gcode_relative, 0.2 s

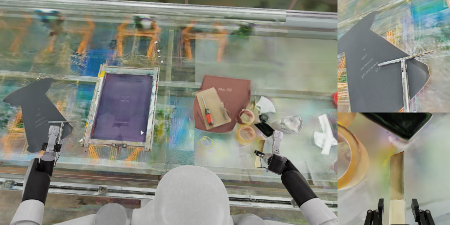R 382 -464 36, 43 -14 -89, -31 -95 0, 47. L 356 686 83, 61 38 -69, 7 -90 -43, 31. Camera 23 53 1254, 43 1 -90, 6 -100 1

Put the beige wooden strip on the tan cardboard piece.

T1 G91 G1 X-0.1 Y-0.2 Z-3.7 A0.0 B0.0 C0.0 S48.3
T2 G91 G1 X0.0 Y0.0 Z0.0 A0.0 B0.0 C0.0 S30.9
